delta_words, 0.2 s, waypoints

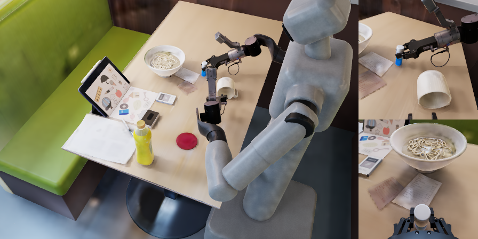R 128 1032 1265, -88 47 1, 1 0 100, 26. L 172 1017 1032, 19 49 85, 97 -22 -9, 37. Camera 1090, 0 75 66, 100 0 0

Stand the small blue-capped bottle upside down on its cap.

R close 14 L close 1
